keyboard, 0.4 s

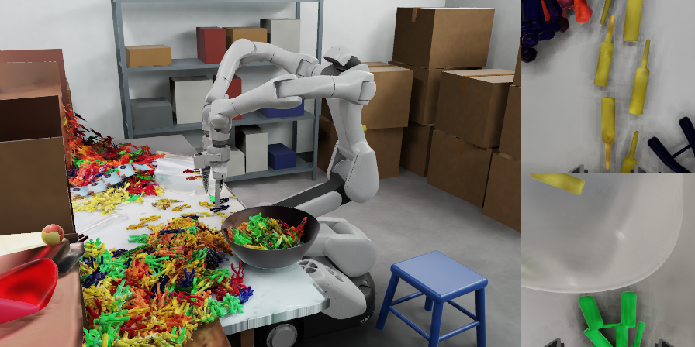R -205 787 1959, 1 100 -3, 99 -1 15, 50. L -172 774 1778, -5 100 0, -6 0 100, 23. Camera 833, 0 34 94, 100 0 0

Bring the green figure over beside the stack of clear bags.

R> a1 f3 w9 i1 q3 x1
